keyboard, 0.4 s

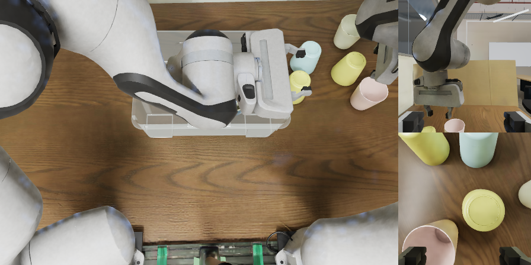R 475 761 454, -4 99 -9, 31 10 94, 69. L 231 633 352, 100 0 4, 4 0 -100, 78. Camera 891, 1 95 32, 100 -1 0

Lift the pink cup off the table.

R> d13 s14 k1 j1
